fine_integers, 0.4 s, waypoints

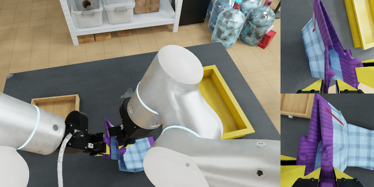R 445 87 218, 8 42 -90, 15 -90 -41, 11. L 439 143 207, 6 -57 -82, -18 -81 56, 12. Camera 166 82 862, 58 -11 -81, -19 -98 0
44466,8664,21838,-27047,-1843,-1472,1135,43881,14310,20727,25254,-2023,1488,1161

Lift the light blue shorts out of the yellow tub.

44732,19311,13956,-31003,-1766,-704,0,43134,24166,9587,22128,-1317,11,0
